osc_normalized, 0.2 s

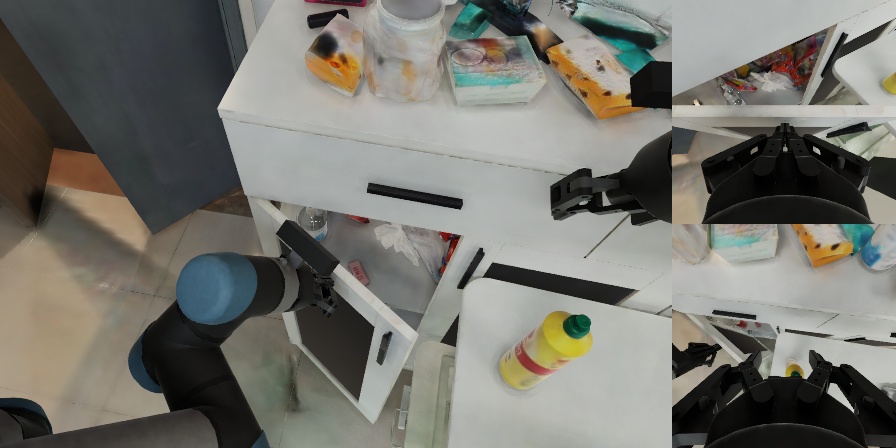R 470 -216 668, 37 4 -93, 13 -99 0, 74. L 453 89 387, 48 -30 -82, -54 -84 -1, 1. Camera 153 3 1044, 54 12 -84, 22 -98 0

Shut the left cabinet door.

[0.000, 0.000, 0.000, 0.000, 0.000, 0.000, -0.75, 0.057, -0.043, 0.004, -0.002, 0.001, 0.095, 1.00]
